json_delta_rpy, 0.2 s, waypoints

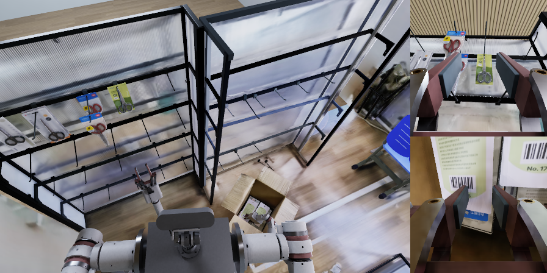R 338 -404 155, 21 20 -96, -59 -75 -29, 29. L 392 238 994, 50 22 84, 35 -94 3, 44. Camera -124 -36 1995, 57 -4 -82, -5 -100 1

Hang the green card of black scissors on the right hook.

{"right": {"position": {"x": -1.1, "y": -0.5, "z": 9.9}, "rotation": {"roll": 0.0, "pitch": 0.1, "yaw": 0.0}, "grip": 0.00}, "left": {"position": {"x": -0.3, "y": 1.6, "z": 2.0}, "rotation": {"roll": -0.4, "pitch": -0.2, "yaw": 0.0}, "grip": 0.59}}
